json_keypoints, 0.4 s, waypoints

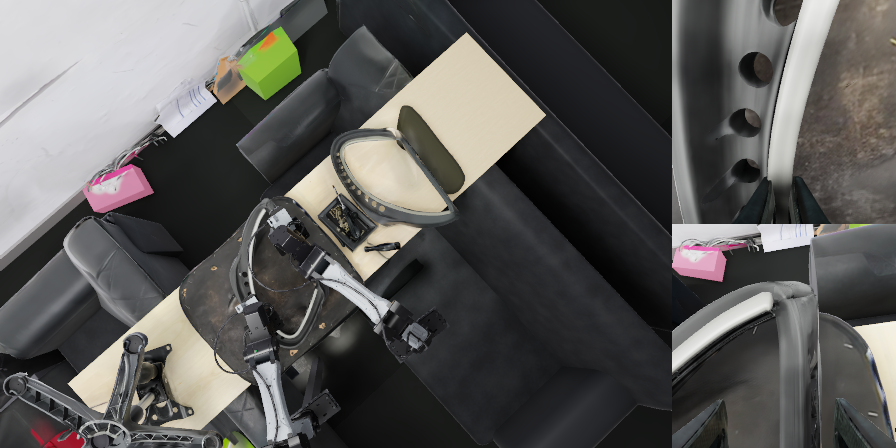R 551 -83 187, 66 10 -74, 1 -99 -12, 51. L 361 128 115, 29 0 -96, -2 -100 -1, 10. Camera 373 -160 1466, 6 -5 -100, -60 -80 0
{"right": {"points": [471.9, -94.8, 275.9, 550.8, -47.5, 191.1, 551.7, -117.6, 182.3]}, "left": {"points": [326.9, 127.3, 230.1, 360.9, 112.6, 115.0, 361.5, 142.6, 115.2]}}

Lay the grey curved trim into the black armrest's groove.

{"right": {"points": [471.7, -94.8, 275.7, 550.6, -48.0, 190.8, 551.6, -117.2, 182.2]}, "left": {"points": [324.7, 130.2, 236.3, 361.4, 118.8, 122.2, 361.9, 138.7, 122.1]}}
